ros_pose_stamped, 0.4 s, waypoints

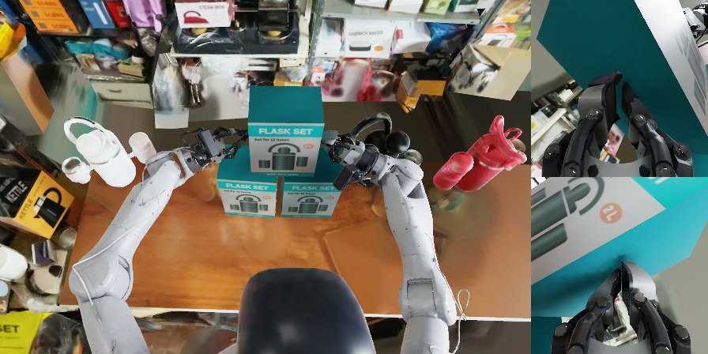R 621 -102 427, 36 90 25, 34 -38 86, 0. L 626 99 429, 37 -89 25, -73 -45 -51, 0. Camera 75 30 1210, 47 2 -88, 3 -100 0
right_pose: {position: {x: 0.6212, y: -0.1016, z: 0.4271}, orientation: {x: -0.256, y: -0.557, z: -0.789, w: 0.036}}
right_gripper: {position: 0.0000}
left_pose: {position: {x: 0.6256, y: 0.0993, z: 0.4293}, orientation: {x: 0.398, y: -0.468, z: 0.752, w: 0.241}}
left_gripper: {position: 0.0000}

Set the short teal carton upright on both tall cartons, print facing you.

right_pose: {position: {x: 0.6143, y: -0.0940, z: 0.4053}, orientation: {x: -0.234, y: -0.558, z: -0.796, w: 0.030}}
left_pose: {position: {x: 0.6194, y: 0.0915, z: 0.4087}, orientation: {x: 0.376, y: -0.487, z: 0.751, w: 0.239}}
